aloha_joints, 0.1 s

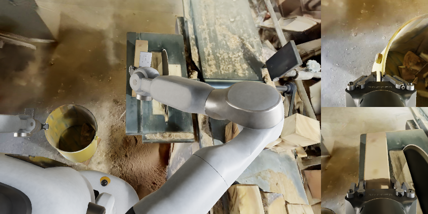R joints -149 -63 82 99 128 0 37, 596 -41 74, 62 23 -75, 29 -96 -5, 54. L joints 48 -49 59 -45 -112 2 -11, 301 425 -413, 26 8 -96, 35 -94 1, 8. Camera 76 -183 884, 42 0 -91, 29 -95 13
[0.841, -0.856, 1.028, -0.783, -1.955, 0.040, -0.195, 0.08, -2.607, -1.102, 1.430, 1.725, 2.241, 0.000, 0.653, 0.53]

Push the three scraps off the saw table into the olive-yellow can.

[0.857, -0.862, 1.038, -0.766, -1.951, 0.044, -0.189, 0.00, -2.607, -1.102, 1.430, 1.725, 2.241, 0.000, 0.653, 0.25]
